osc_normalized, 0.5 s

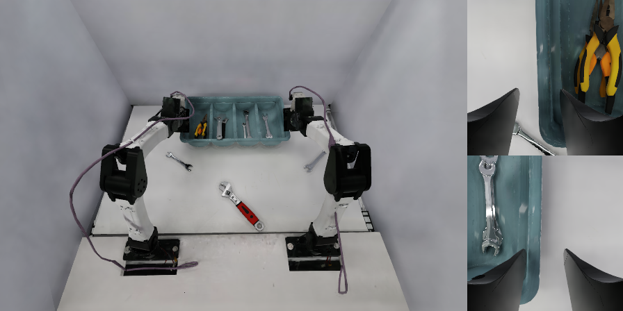R 512 -284 116, 75 -4 -67, 3 -100 9, 45. L 511 236 114, 73 5 -68, -2 -100 -9, 50. Camera -109 9 852, 53 -2 -85, -2 -100 1

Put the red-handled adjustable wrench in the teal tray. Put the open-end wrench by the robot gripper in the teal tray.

[-0.220, -0.275, 0.058, 0.020, 0.041, -0.367, 0.02, -0.254, -0.173, 0.131, -0.040, -0.028, -0.379, -0.34]
